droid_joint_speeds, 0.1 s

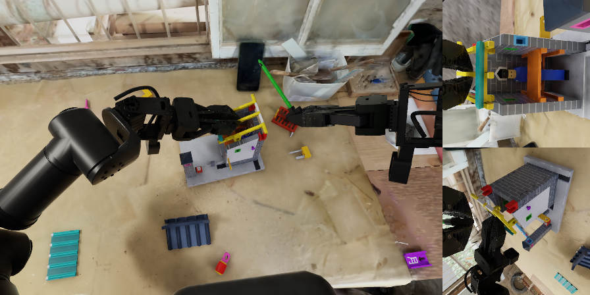R joints -76 -83 58 -115 57 -53 -10, 424 -155 266, 32 82 -48, -60 57 56, 9. L joints -58 46 -50 -114 -123 -42 31, 466 -45 190, 16 -89 -42, 98 18 0, 7. Camera 164 16 718, 40 -3 -91, -7 -100 0

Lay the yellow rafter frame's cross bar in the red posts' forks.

[0.00, 0.00, 0.00, 0.00, 0.00, 0.00, 0.00, 1.00, 0.02, 0.00, -0.01, 0.01, -0.02, 0.03, 0.01, 1.00]
